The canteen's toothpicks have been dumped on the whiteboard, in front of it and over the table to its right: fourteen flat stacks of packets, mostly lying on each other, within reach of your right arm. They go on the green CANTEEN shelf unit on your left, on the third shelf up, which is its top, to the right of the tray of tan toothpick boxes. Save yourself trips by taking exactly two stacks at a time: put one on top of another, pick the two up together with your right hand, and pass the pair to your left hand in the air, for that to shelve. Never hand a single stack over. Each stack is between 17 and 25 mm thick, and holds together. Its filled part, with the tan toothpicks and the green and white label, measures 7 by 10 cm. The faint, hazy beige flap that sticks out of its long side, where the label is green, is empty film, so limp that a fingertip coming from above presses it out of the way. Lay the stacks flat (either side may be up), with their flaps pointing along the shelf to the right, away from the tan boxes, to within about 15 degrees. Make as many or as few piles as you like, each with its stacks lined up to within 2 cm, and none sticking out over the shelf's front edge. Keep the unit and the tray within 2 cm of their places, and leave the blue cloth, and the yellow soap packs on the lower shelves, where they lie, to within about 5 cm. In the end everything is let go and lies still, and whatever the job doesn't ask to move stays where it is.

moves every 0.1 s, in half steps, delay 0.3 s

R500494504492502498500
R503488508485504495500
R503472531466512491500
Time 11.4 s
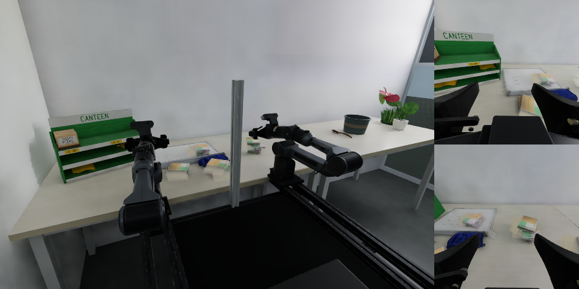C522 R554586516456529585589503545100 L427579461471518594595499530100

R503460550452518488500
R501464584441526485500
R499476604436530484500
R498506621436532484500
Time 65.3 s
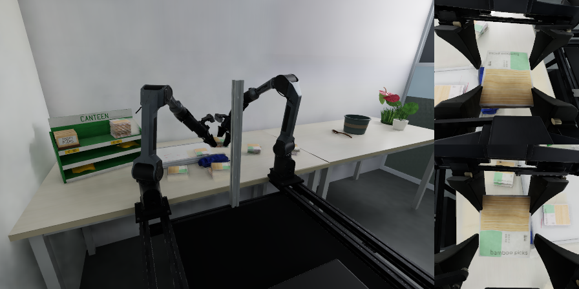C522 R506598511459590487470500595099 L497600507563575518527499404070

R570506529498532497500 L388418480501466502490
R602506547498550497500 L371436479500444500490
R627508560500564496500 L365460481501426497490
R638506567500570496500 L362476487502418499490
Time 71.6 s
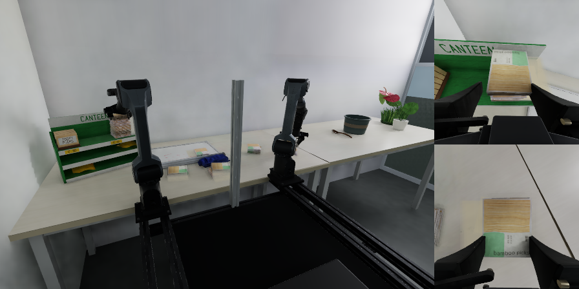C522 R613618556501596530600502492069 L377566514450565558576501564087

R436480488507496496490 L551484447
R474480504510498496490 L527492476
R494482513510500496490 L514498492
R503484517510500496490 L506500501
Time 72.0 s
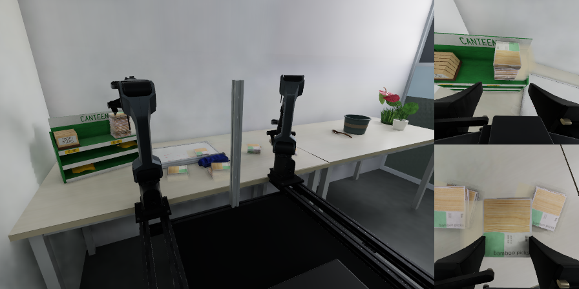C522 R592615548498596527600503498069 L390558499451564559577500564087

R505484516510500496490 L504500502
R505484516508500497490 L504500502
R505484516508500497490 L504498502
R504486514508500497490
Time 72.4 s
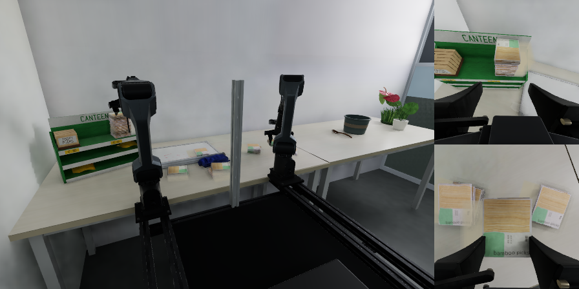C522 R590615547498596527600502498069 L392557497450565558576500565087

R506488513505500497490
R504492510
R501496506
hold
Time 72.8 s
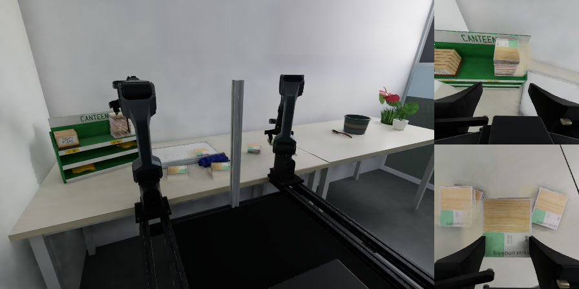C522 R590614548499596529600501498069 L393557497451565558577501564087

hold
hold
hold
R486502504
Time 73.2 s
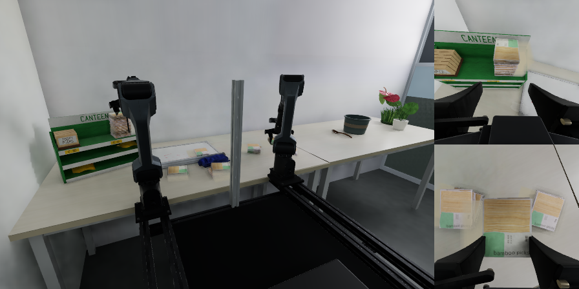C522 R591613549500595531600500498069 L393557497451565558577501564087

R472504508
R435508520501502502490
R406512531503504501490
R378516539503506501490
R367518543503508501490
R385528539502508499490
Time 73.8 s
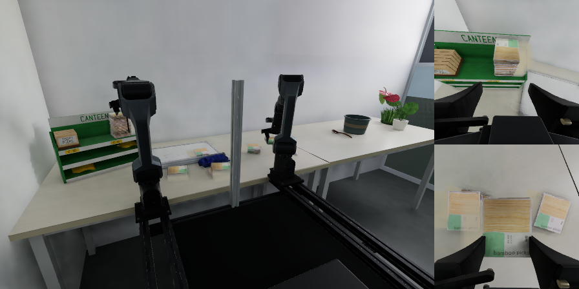C522 R584613551500595531600500498069 L393557497451565558577501564087

R407538532502508499490
R447542517
R478540507
R496528500498502501524
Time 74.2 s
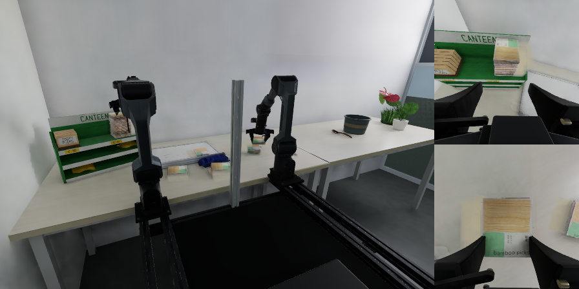C522 R563616558502594533600499496069 L393557497451565558577501564087

R502518499497500499524
R503514493497500499516
R505514490
R506514491
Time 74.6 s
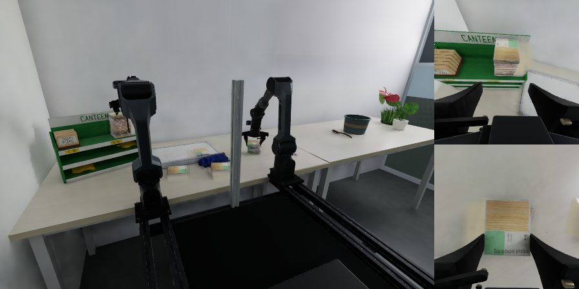C522 R558620561502594534600500494083 L393557497451565558577501564087

R505514490494500499500
R505512490
R506514491
R505516492
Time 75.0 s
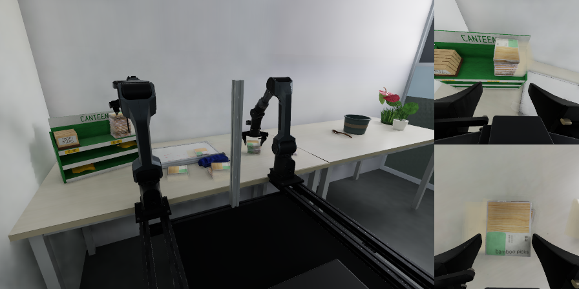C522 R558620561502594535600500494092 L393557497451565558577501564087

R501524494500498500500
R501528497
R499526498
R500520500501498502500
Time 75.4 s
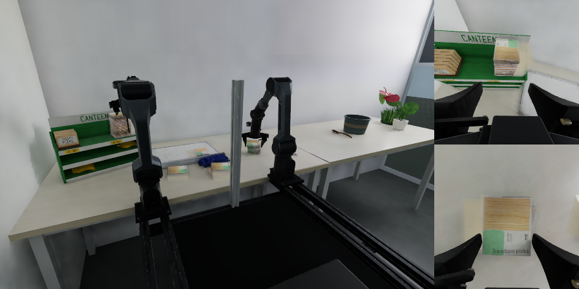C522 R558622559502594533600500494092 L393557497451565558577501564087

R500512500501500502492
R502506499501500502492
R502502499500500500485
R502502499500500500485
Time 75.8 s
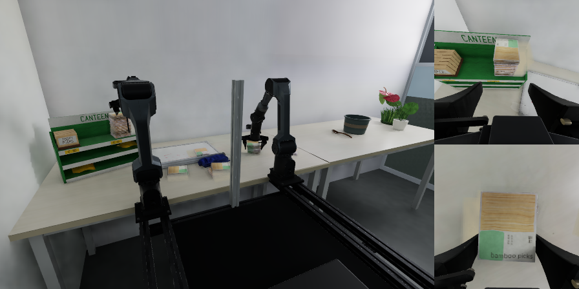C522 R558626559501594534600500496090 L393557497451564558577501564087

R502502499500500500485
R502502499500500500485
R502502499500500500485
R502500499500500500485
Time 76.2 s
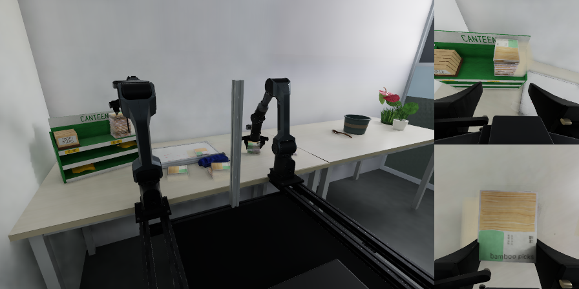C522 R558626559501594534600501496072 L393557497451564558577501564087

R502500499500500500492
R502500499500500500492
R500500500500500500492
hold
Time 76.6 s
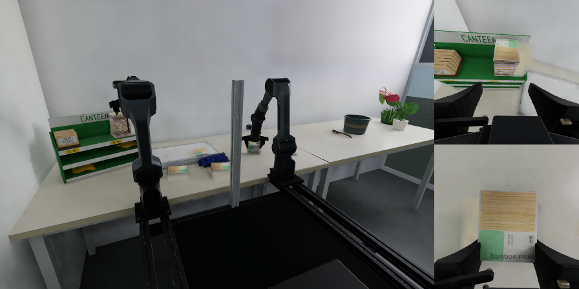C522 R558627559501594534600501496069 L393557497451564558577501564087

R502482499
R502464499
R491436489500490500490 L513506501499510498513
R477408486503480501490 L525510503499518498513
R449412471508454505490 L561522507498542501507
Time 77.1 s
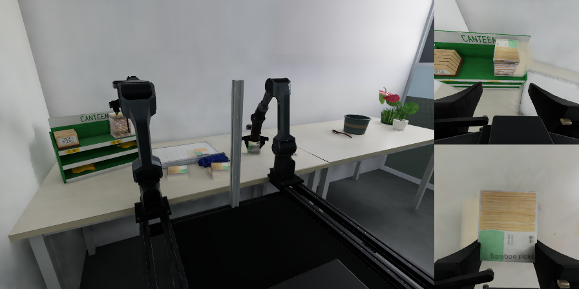C522 R558626559501594534600500496069 L393557497451564558577501564087

R425428455509432506490 L590536508497562502500
R409448437509416506490 L612546510495578503500
R405458427507410507490 L622546511497584502500
R404460426507408507490 L627546510497586502500
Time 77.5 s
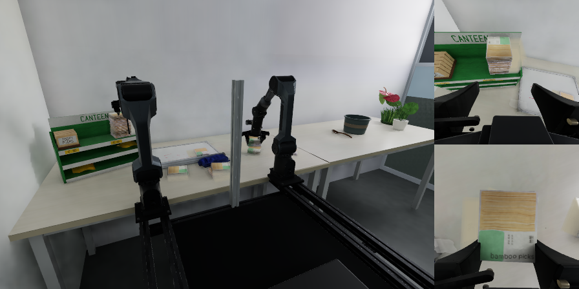C522 R556616554497594533599500510069 L399558497459565564585502553099

R402460427508408509490 L627548508496588500500
R402458427510408508490 L633550504493590500500
R403458424508408509490 L634554503493590500500
R403458421508408509490 L634558503492590498500
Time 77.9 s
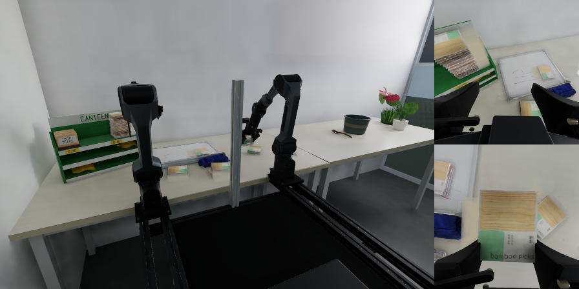C522 R542611542478594527583503556069 L419564499491566575600504508099

R403458421508408509490 L636560502492590498500
R402454422509408511490 L637556500492592498500
R401450425508408514490 L637550500493592500500
R406452425507412512490 L629542499494588499500
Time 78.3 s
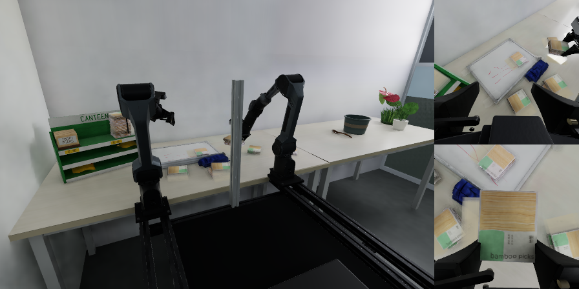C522 R528608529465593513545505589069 L440571500526568568591506459099

R408456425505416511490 L625540500494584499500
R430466440504434510490 L596530499493564497500
R446472456501452509490 L571524496495546496500
R465478475500474507490 L537514496495526496500
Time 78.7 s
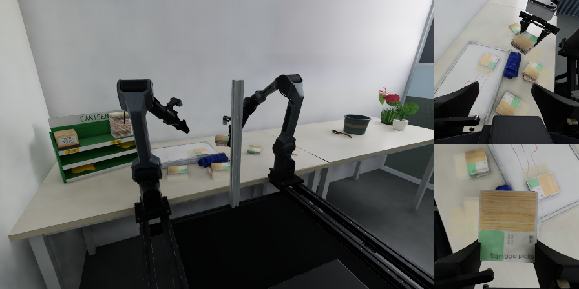C522 R514603518458591497496502600069 L461579501554571545560505420099

R477482486499488506490 L518510496496512498500
R483484492499494506490 L510506496498506497500
R484484493499496506490 L507506496
R485484495499496506490 L505506497
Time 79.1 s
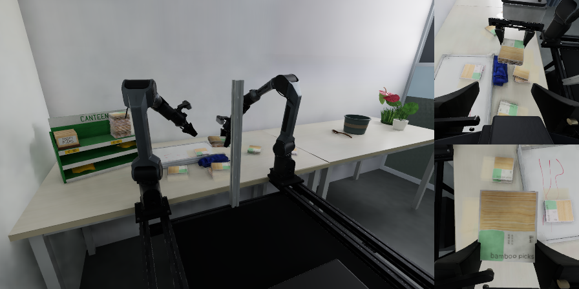C522 R508601511459590487472501596069 L471582501563572529539504408099

R485482495499496506490 L505506497
R488486496 L505506497
R492492498 L503502498
R496496498
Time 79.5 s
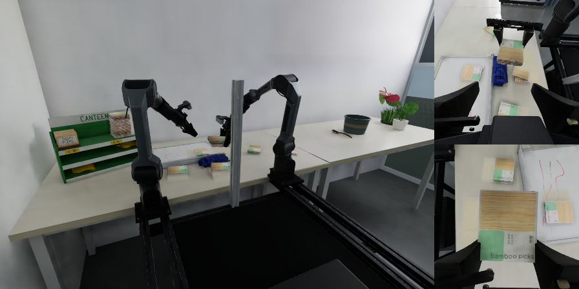C522 R507600511458590486471501596069 L471582501563572528537504407099

hold
hold
hold
hold
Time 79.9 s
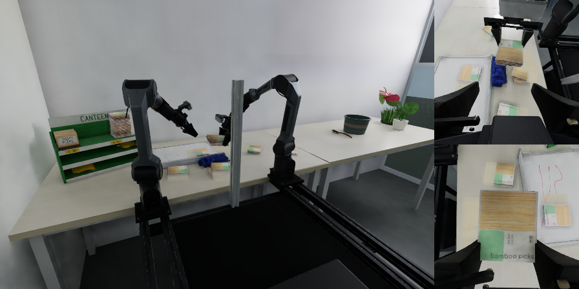C522 R506599511457589486470501595069 L472582500564571527537503407099

L511506503
L525508506498502501500
L558516518496506505500
L585522530497506507500
L595532539498506508500
L595540539499504510500
L572552535501502509500
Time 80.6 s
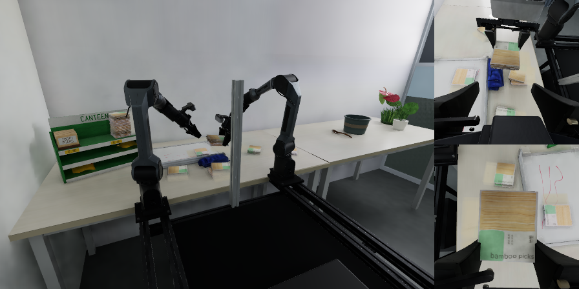C522 R506599511457589485470501595069 L479584500566572522532500405099

L551556529501500506500
L529550524505498504500
L518536522506496501500
L511518517507496500492
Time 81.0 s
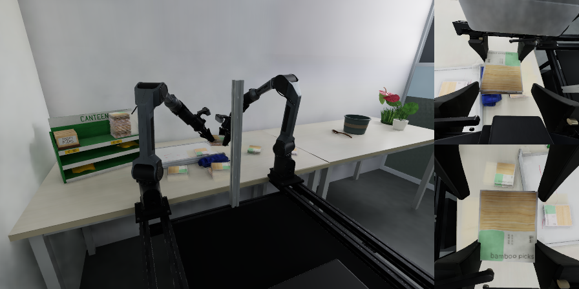C522 R506599511457589485470501595069 L494592504564575517528498404099

L504508510506496501492
L499504506504498502485
L498504504503498501485
L498502504501498502485
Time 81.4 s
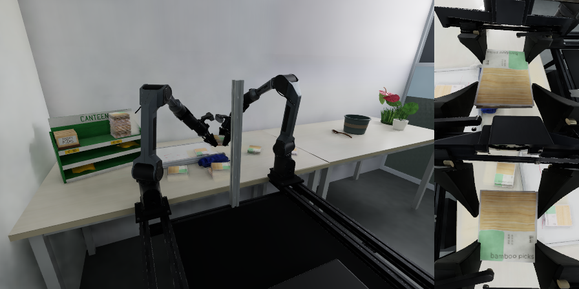C522 R506599511457589485470501595069 L497598507564575518528499404094

L498502504501498502485
L498502504501498502485
L498502501501498502485
L498502501501498502485
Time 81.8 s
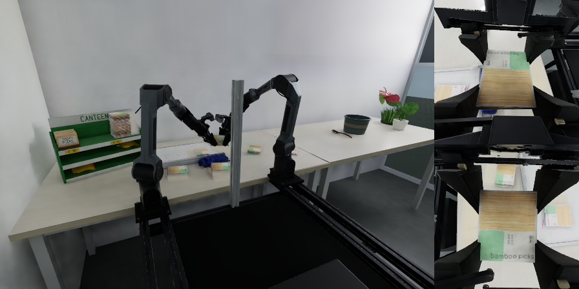C522 R506599510457589485470501595069 L497598507564575519528500404074

L498502501501500502492
L500502500501500502492
L500502500500500500492
hold
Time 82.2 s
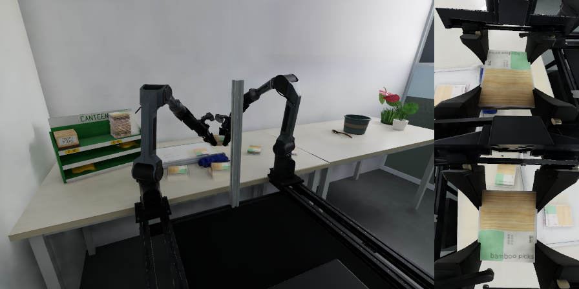C522 R506599510457589485469502595069 L497598507564575519528500404070

R500500500500500500532
R500500500500500500532
R500500500500500500522
L501492502
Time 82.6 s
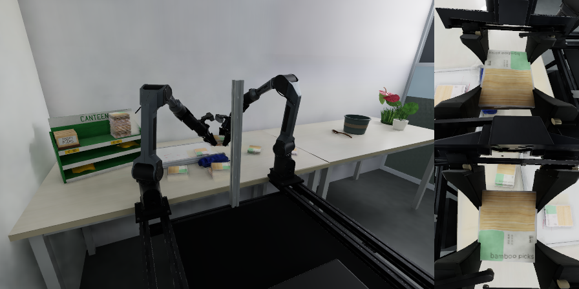C522 R506599510457589485469501595074 L497598507563575519529500404070

L501490502
L501490502
L501490502
L492478498
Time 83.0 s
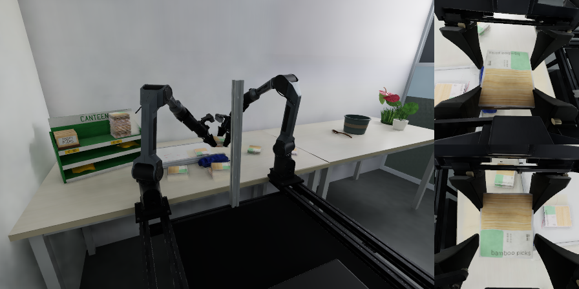C522 R506599511457589485470501595099 L497600507562576519529500404070

L480464494
R504510491501502497500 L447432486502496499490
R508518483501504494500 L417406481503490501490
R518542461503510489500 L388408480503466501490
R527562445504514483500 L372420481503444498490
R532578435505518478500 L369438483502424496490
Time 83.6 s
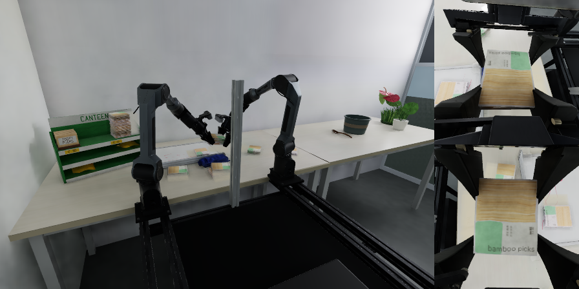C522 R506599510457589485470501595099 L492594506563576519529500404070

R531576436506520480500 L367454487502418496490
R522558453507516484500 L363460492505412497490
R516540469505512490500 L360460495506412499490
R509518487504506495500 L359460494507410500490
